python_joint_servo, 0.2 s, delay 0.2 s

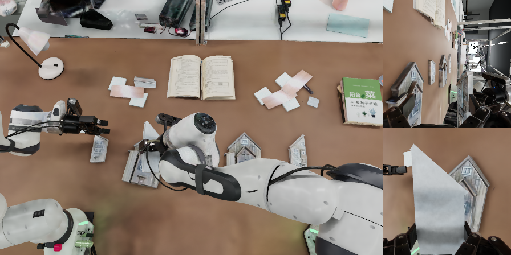R joints 89 28 -23 -105 56 154 24, 272 181 200, -1 56 -83, 1 -83 -56, 72. L joints 17 12 -2 -147 -72 98 69, 384 370 172, 2 -98 -21, 1 -21 98, 87. Camera 1 4 1129, 38 2 -93, 3 -100 -1
right.servo_j([1.545, 0.485, -0.401, -1.826, 0.985, 2.681, 0.422])
right.gripper.move(0.072)
left.servo_j([0.290, 0.212, -0.037, -2.563, -1.250, 1.703, 1.207])
left.gripper.move(0.087)

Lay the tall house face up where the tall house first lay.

right.servo_j([1.320, 0.495, -0.188, -1.768, 1.550, 2.739, -0.173])
right.gripper.move(0.032)
left.servo_j([0.324, 0.383, -0.090, -2.533, -1.354, 1.474, 1.346])
